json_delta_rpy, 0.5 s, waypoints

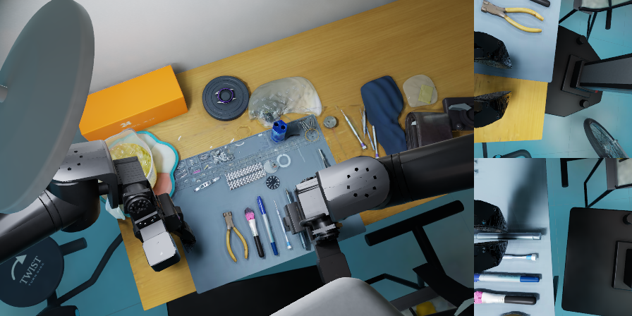R 279 -114 21, 0 0 -100, -10 100 0, 11. L 263 150 58, -43 -12 -89, -26 97 -1, 32. Camera 194 39 960, 26 -5 -96, -19 -98 0

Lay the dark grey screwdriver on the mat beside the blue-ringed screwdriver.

{"right": {"position": {"x": -0.9, "y": 0.1, "z": -8.5}, "rotation": {"roll": -0.1, "pitch": 0.1, "yaw": 0.0}, "grip": 0.24}, "left": {"position": {"x": -0.4, "y": -0.3, "z": 0.3}, "rotation": {"roll": 0.4, "pitch": -0.3, "yaw": -0.8}}}
